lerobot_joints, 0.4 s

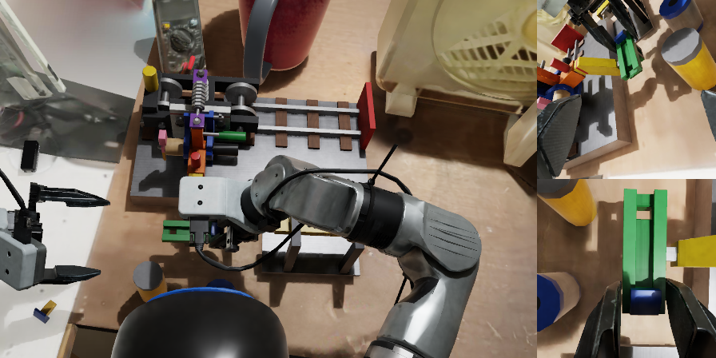R joints -88 -50 58 -17 62 66 37, 258 -1 63, 4 49 -87, 100 -2 3, 28. L joints -67 95 -85 9 -54 -65 -57, 237 140 105, 10 -92 -38, -73 19 -66, 81. Camera -3 -2 716, 46 -10 -88, -5 -99 9
{"right_j1.pos": -88.5, "right_j2.pos": -50.0, "right_j3.pos": 57.8, "right_j4.pos": -17.2, "right_j5.pos": 61.7, "right_j6.pos": 66.1, "right_j7.pos": 36.7, "right_grip.pos": 34, "left_j1.pos": -66.9, "left_j2.pos": 94.8, "left_j3.pos": -84.5, "left_j4.pos": 9.1, "left_j5.pos": -54.4, "left_j6.pos": -65.0, "left_j7.pos": -57.4, "left_grip.pos": 98}

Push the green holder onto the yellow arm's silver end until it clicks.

{"right_j1.pos": -89.2, "right_j2.pos": -49.7, "right_j3.pos": 59.0, "right_j4.pos": -15.0, "right_j5.pos": 59.7, "right_j6.pos": 64.6, "right_j7.pos": 39.2, "right_grip.pos": 0, "left_j1.pos": -66.9, "left_j2.pos": 94.8, "left_j3.pos": -84.5, "left_j4.pos": 9.1, "left_j5.pos": -54.4, "left_j6.pos": -65.0, "left_j7.pos": -57.4, "left_grip.pos": 100}
